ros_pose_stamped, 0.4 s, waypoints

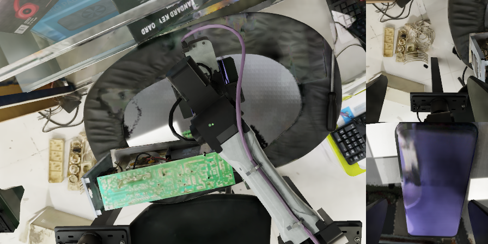R 397 -30 29, 24 4 -97, 26 -97 2, 87. L 272 355 291, 45 0 -89, 1 -100 0, 87. Camera 467 -13 784, -18 7 -98, -5 -100 -6
right_pose: {position: {x: 0.3966, y: -0.0297, z: 0.0292}, orientation: {x: -0.984, y: -0.130, z: -0.123, w: 0.004}}
right_gripper: {position: 0.0870}
left_pose: {position: {x: 0.2723, y: 0.3545, z: 0.2913}, orientation: {x: 0.973, y: 0.003, z: 0.233, w: 0.001}}
left_gripper: {position: 0.0870}

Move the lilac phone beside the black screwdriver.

right_pose: {position: {x: 0.3912, y: -0.0366, z: 0.0091}, orientation: {x: -0.987, y: -0.130, z: -0.097, w: 0.007}}
left_pose: {position: {x: 0.2722, y: 0.3545, z: 0.2913}, orientation: {x: 0.973, y: 0.003, z: 0.233, w: 0.001}}
